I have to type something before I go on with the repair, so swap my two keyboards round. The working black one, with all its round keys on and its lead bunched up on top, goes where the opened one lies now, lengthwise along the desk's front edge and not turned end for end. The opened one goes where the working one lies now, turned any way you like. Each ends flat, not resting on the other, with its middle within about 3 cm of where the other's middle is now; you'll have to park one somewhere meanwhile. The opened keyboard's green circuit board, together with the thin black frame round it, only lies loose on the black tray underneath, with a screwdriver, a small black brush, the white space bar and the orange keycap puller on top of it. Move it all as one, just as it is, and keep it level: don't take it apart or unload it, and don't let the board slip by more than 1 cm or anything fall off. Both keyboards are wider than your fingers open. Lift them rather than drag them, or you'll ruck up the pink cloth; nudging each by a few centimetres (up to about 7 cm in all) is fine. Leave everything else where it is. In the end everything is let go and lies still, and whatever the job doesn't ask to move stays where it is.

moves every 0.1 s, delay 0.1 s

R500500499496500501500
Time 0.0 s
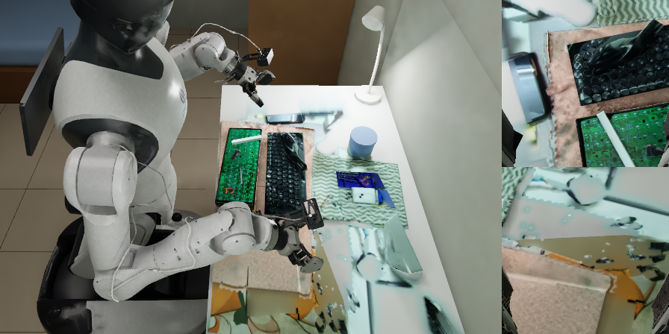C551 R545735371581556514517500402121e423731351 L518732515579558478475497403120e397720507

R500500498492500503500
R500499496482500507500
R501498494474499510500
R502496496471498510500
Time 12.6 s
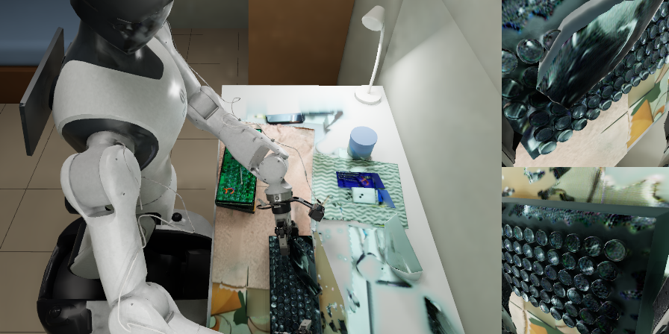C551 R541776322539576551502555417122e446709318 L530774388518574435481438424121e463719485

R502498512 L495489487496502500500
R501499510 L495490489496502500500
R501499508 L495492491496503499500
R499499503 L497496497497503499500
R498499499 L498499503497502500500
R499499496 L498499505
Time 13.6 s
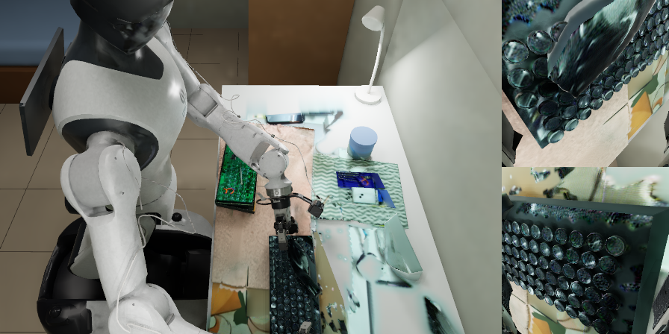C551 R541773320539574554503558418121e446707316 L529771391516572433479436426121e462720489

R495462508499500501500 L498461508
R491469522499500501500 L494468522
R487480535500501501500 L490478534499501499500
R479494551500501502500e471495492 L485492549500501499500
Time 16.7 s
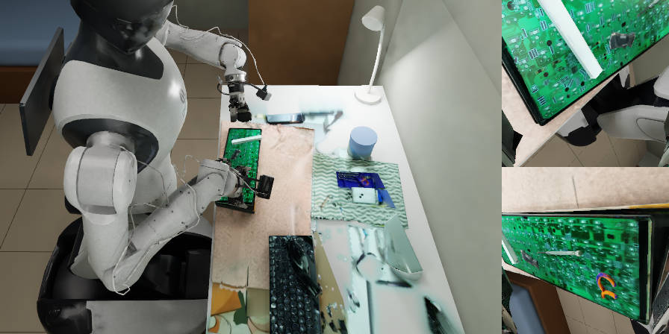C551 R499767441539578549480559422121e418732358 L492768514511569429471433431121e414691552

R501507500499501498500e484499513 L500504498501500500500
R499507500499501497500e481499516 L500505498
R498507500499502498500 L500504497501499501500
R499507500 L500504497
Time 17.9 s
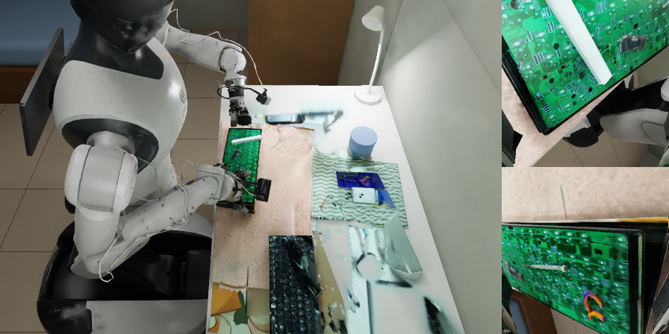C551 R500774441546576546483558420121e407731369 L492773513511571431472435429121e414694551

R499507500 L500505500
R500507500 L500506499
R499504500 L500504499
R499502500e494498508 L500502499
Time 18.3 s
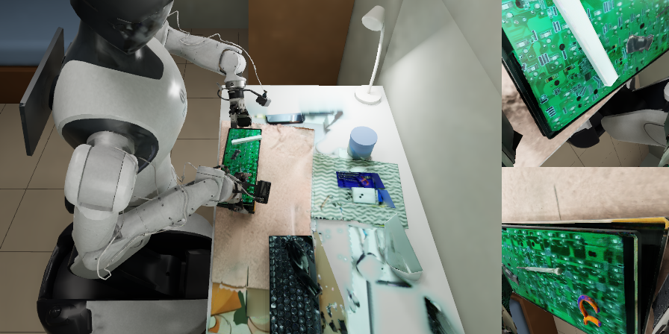C551 R500776441545577545482558420121e405730371 L492775513511571431472435429121e414695550

Re494498509 L501502500
L500503500
L500504500
L500504499
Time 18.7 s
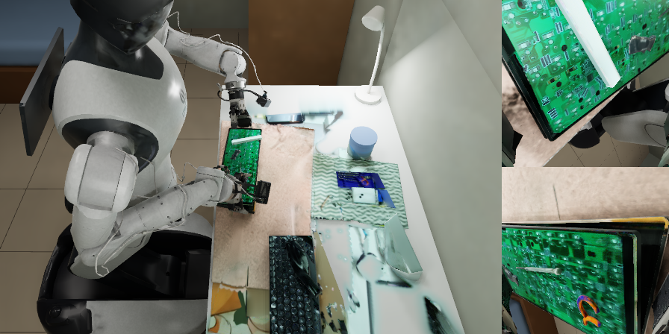C551 R500776441545577545482558420121e404730373 L492775513511571431472435429121e415695550

L500503499
L500503499
Re496498507 L500503500
L500500500
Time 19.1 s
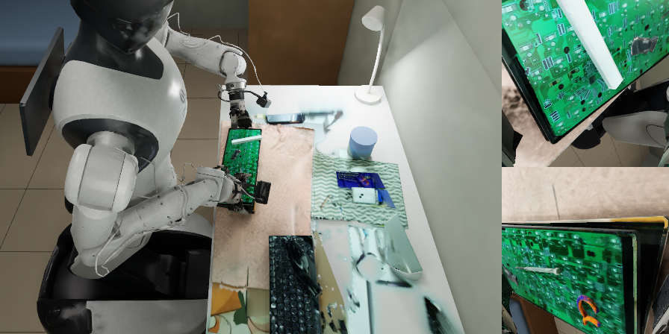C551 R500776441545577545482558420121e404730373 L492776513511571430472435429121e415696550

L500500500
hold
hold
R501501500500499501500
R501501500500498503500
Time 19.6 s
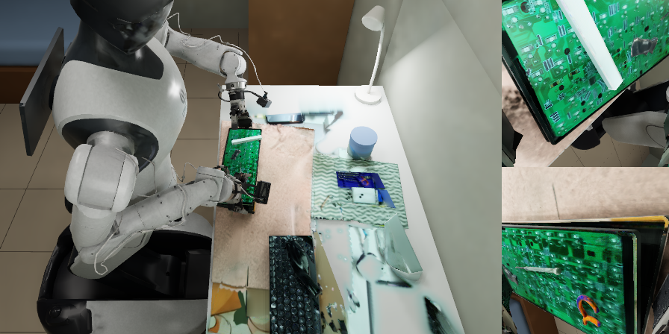C551 R499776441545577546482558420121e403730374 L492776513511571430472435429120e415696550

R502501503500499504500 L499500496
R502501506501499504500 L498500493
R501500508 L497500490
R501499508e500499513 L497500489
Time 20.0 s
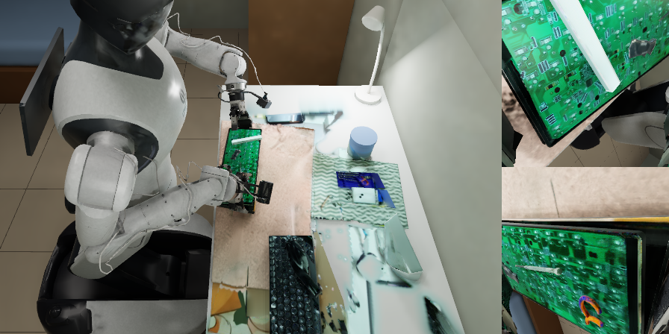C551 R500777443540579547481557420121e406730375 L492776511511571431472435429120e415696550

R499498509e498498514 L497500489
R497497510 L497499489
R496496511 L498498488
R496495511e503501500 L498498489e498503498
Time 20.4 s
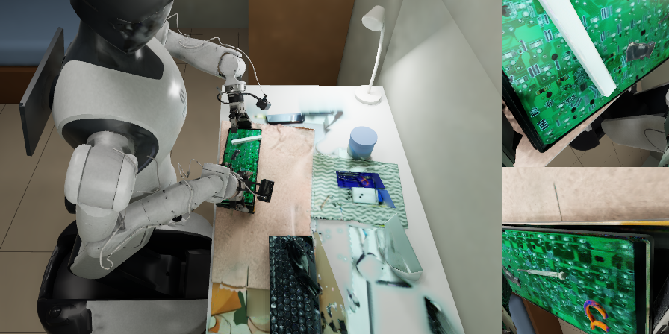C551 R500777444541579545480556420122e406730378 L492776509511573432473437427121e414696549

R496494513 L498497487497501499500
R496490513502498501500 L498493487497501499500
R497486513502498500500 L499490487497501499500
R498481514503497500500e500499508 L500485488497502499500
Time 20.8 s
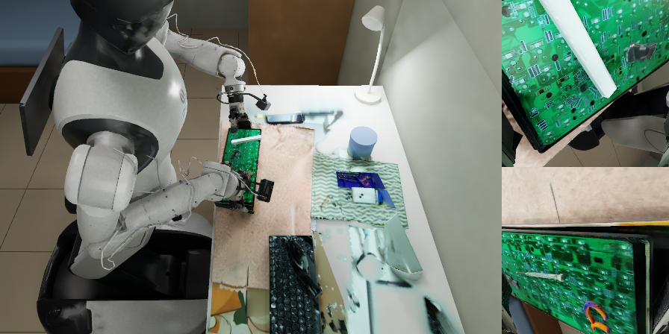C551 R500777443540581543478554419122e407730378 L492776509511573433474437427121e413696549

R498477514504497500500e500499508 L500480488496502499500
R498476513504498499500 L500480488496501499500
R498478513504498499500 L499483487496501499500
R496485514504497500500e506502497 L498488488497502499500e498497501
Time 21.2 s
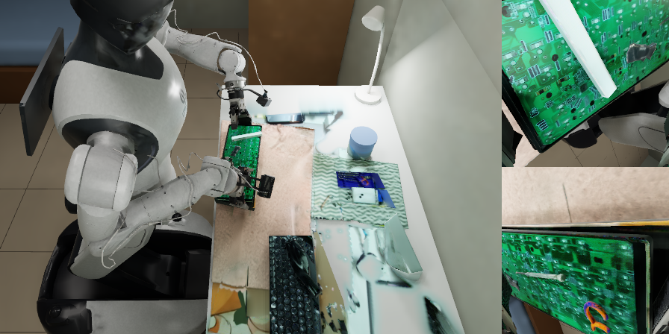C551 R501771443541581543478554419122e407730379 L492771509511573433474437427121e412693551

R496489513503497500500 L498491488497502499500
R497489513503497500500 L499492487496502499500
R497489514503497500500e499499507 L499493488496501499500
R497490513503497499500e498498507 L499494488496501499500
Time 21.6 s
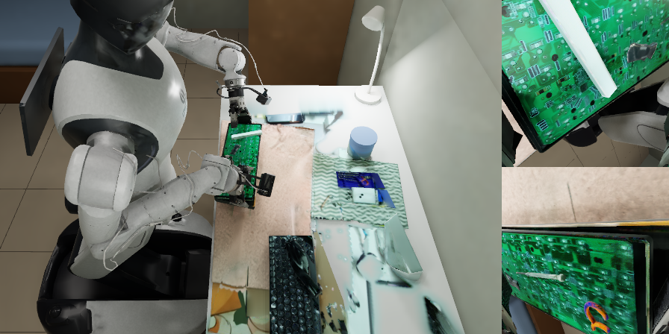C551 R501770443540581543478554419122e408731378 L492769509511574433474438426121e412692551

R496491513504498500500 L499494487496502499500
R496492513504498500500 L499494487496502499500
R497492513504497500500 L499494487496502499500
R496492513504497500500 L499495487496501499500
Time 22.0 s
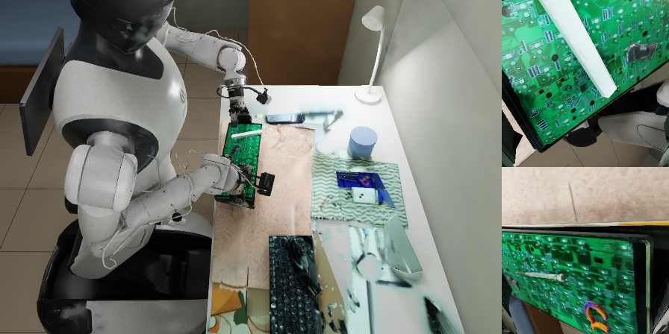C551 R501770444541581543478554419122e407730379 L492769509511574433474438426121e412692551

R496492513504498500500 L498495487496501499500
R496492513504498500500 L498495487496502499500
R496492513504497500500 L499494487496502499500
R497491513504497500500 L499494487496502499500
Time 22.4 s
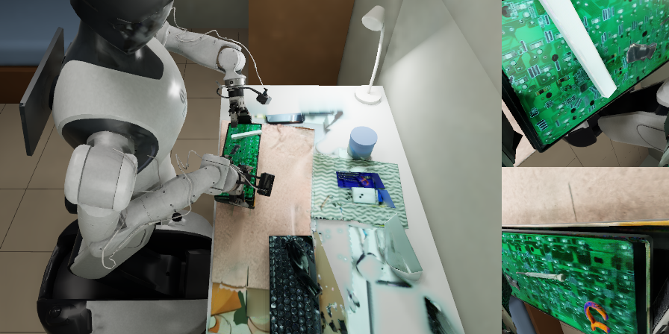C551 R501770444541580543478555419122e407730379 L492769509511574433474438426121e412692551

R497491513503497500500 L498495487496501499500
R497491513503497500500 L498495487496501499500
R496492513503498500500 L499495487496502499500
R496492513504498500500 L499494487496502499500
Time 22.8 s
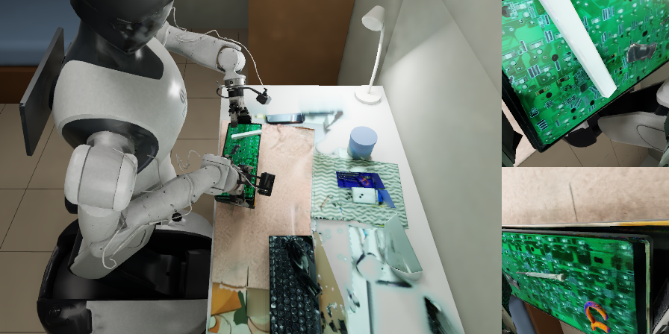C551 R501770444541580543478554419122e407730379 L492769509511574433474438426121e412692551

R496492513504497500500 L499495487496502499500
R496491514504497500500 L498495488496501499500
R496491514504497500500 L498495488496501499500
R496491513504497500500 L499495488496502499500
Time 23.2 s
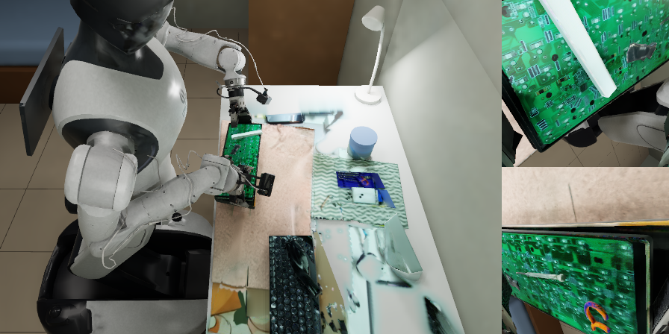C551 R501770443541580543478554419122e407730379 L492769509511574433474437427121e412692551

R496491513503497500500 L499494487496502499500
R496492513503497501500 L499495487496501499500
R496492513503497500500 L498495487496501499500
R496492513504497500500 L499495487496501499500
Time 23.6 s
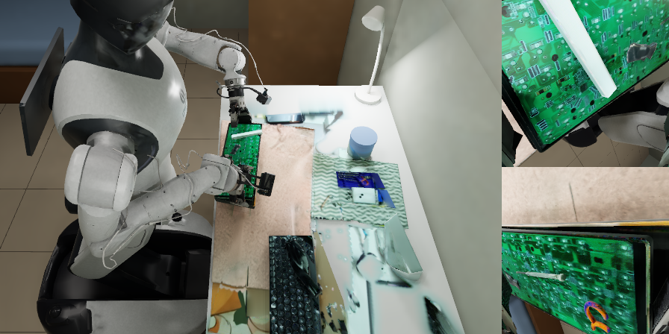C551 R501770444541581543478554419122e408730379 L492769509511574433474437427121e412692551

R496492513504497500500 L499495487496502499500
R496493513503498500500 L499494487496502499500
R495493513503498500500 L498495487496501499500
R495492513504497500500 L498495488496501499500
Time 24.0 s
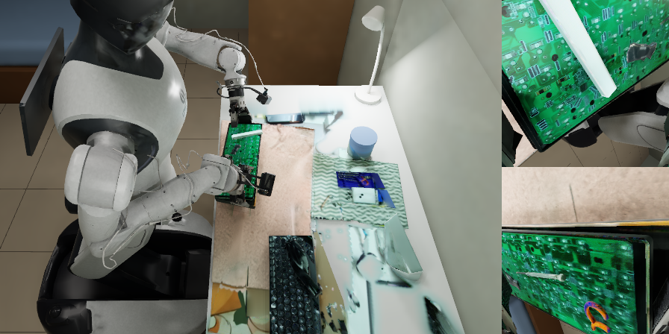C551 R501770443541580543478554419122e408730379 L492769509511574433473437427121e412692551

R496492513504497500500 L499495488496502499500
R496492513503497500500 L499494487496502499500
R496492513503497500500 L499495487496501499500
R496492513503497500500 L498495487496501499500
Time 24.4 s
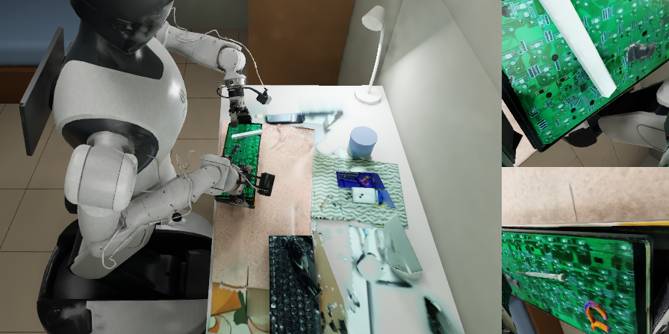C551 R501770444541580543478555419122e407730379 L492769509511573433473437427121e412692551

R496492513503497500500 L499495487496502499500
R496492513503497500500 L499494487496502499500
R496492513504497500500 L499495487496501499500
R496492513504497500500 L498495488496501500500
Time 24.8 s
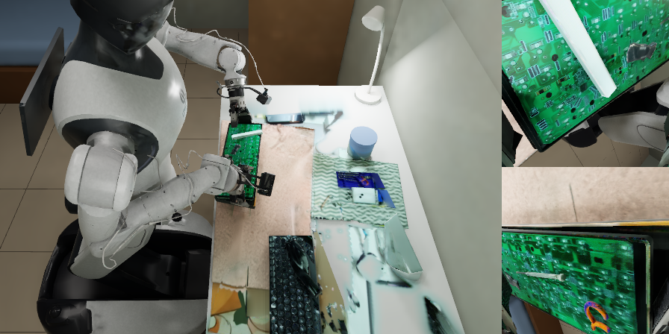C551 R501770443541580543479554419122e407730379 L492769509511573433473437427121e412692551

R496492513503498501500 L498495488496502499500
R495493513503498501500 L499495487496502499500
R496492514504497500500 L499495488497501499500
R496492514504497500500 L499495488497501499500
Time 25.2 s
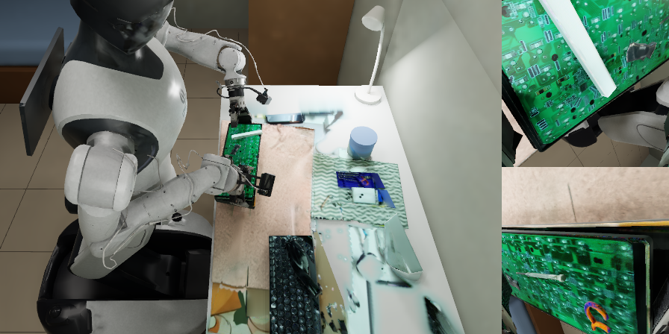C551 R501770443541581543478554419122e408730379 L492769509511574433474437427121e412692551

R496492514504497500500 L498495488496502499500
R496492513503497500500 L499495488496502499500
R496493513503497500500 L499495488496501499500
R496493513504497500500 L498495487496501499500
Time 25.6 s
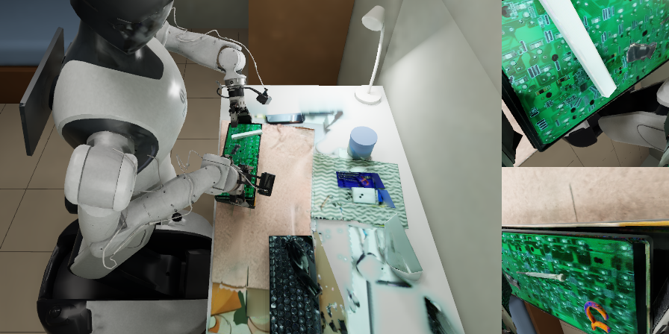C551 R501770443541581543478554419122e408730379 L492769509511574433473438427121e412692551

R496492513504497500500 L498495487496501499500
R495492513503498500500 L499494487496502499500
R495492513503498500500 L499494487496502499500
R496492513503497500500 L499494487496501499500
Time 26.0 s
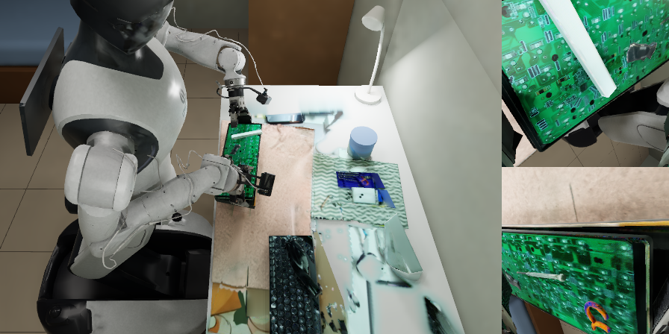C551 R501770444541580543478554419122e407730379 L492769509511574433473438427121e412692551

R496492513504497500500 L499495487496501499500
R496492513504497500500 L499495487496502499500
R496492513503497500500 L499494487496502499500
R496492513503497501500 L498495487496501499500
R496492513503497500500 L498495487496501499500
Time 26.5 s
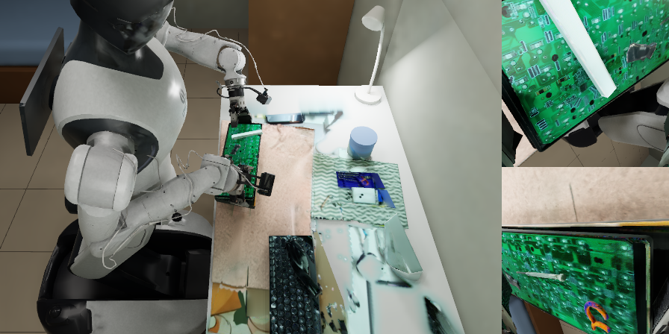C551 R501770444541580543478554419122e407730379 L492769509511574433474438427121e412692551

R496492513504498500500 L499494487496502499500
R496493513504498500500 L499494487496502499500
R496492513503497500500 L499494487496502499500
R496492513503497500500 L499495487496501499500
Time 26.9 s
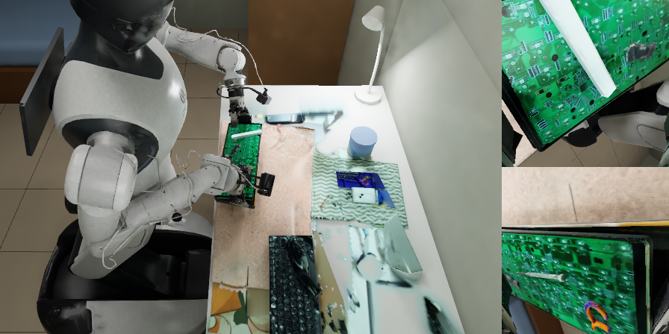C551 R501770443541581543478554419122e407730379 L492769509511574433473437427121e412692551

R496492513504497500500 L499495487496501499500
R496492513504497500500 L499495488496502499500
R496492513503497500500 L499495488496502499500
R496492513503497500500 L498495487496501499500
